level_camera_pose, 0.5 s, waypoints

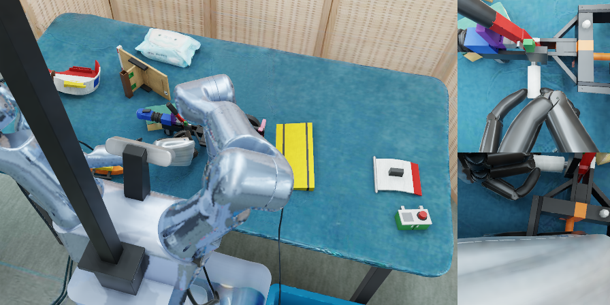R -27 1011 762, -50 86 8, 12 -2 99, 4, tips -3 101 103, -23 107 135, -25 80 84, -39 82 69, -57 80 62. L -119 1015 778, 1 81 58, 97 13 -20, 15, tips 23 95 109, 55 109 137, 46 80 85, 53 84 62, 67 80 48. Camera 1058, 1 80 59, 100 -1 0
R493753440450586508512498599004t500500500i500500500m500500500r500500500l500500500 L470754444501581558597513480015t500500500i500500500m500500500r500500500l500500500

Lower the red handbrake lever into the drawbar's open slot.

R493753440450586507511499599000t500500501 L470754445502577564598512482000i500499500
